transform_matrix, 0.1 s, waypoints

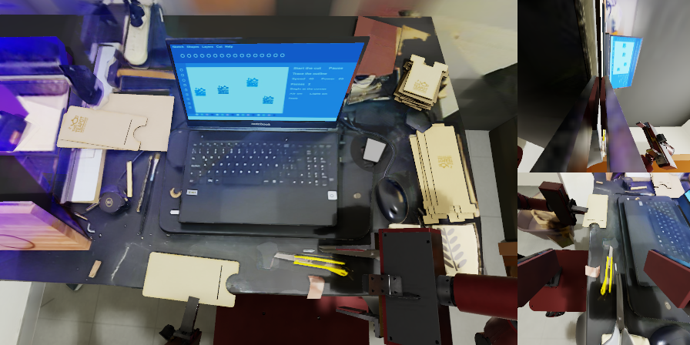R 255 -59 178, 0 70 -71, 100 1 1, 91. L 170 241 8, 99 -15 0, 0 -1 100, 2. Camera 285 59 717, 26 7 -96, 6 -100 -6
right matrix: -0.011 1.000 -0.002 0.255 0.713 0.009 0.702 -0.059 0.702 0.006 -0.713 0.178; gripper: 0.091
left matrix: 0.152 0.002 0.988 0.170 0.988 -0.007 -0.152 0.241 0.006 1.000 -0.003 0.008; gripper: 0.002

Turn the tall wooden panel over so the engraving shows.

right matrix: -0.014 1.000 -0.004 0.256 0.716 0.013 0.698 -0.059 0.698 0.007 -0.716 0.177; gripper: 0.092
left matrix: 0.158 0.003 0.987 0.179 0.987 -0.013 -0.158 0.240 0.012 1.000 -0.005 0.058; gripper: 0.000
